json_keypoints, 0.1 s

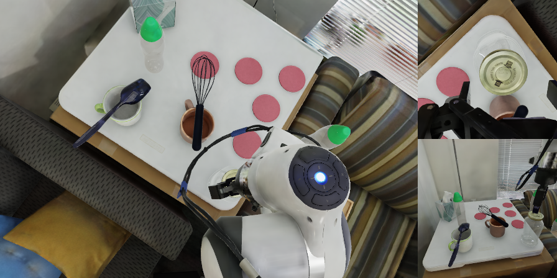R 469 54 208, -1 1 -100, -27 96 1, 88. Camera 456 216 852, 17 -15 -97, -2 -99 14
{"arm": {"points": [469.6, 53.9, 328.3, 483.3, 2.5, 208.0, 454.6, 106.4, 208.7]}}

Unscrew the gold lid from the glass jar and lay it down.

{"arm": {"points": [470.1, 54.3, 309.1, 484.0, 3.0, 188.8, 455.5, 107.0, 189.5]}}
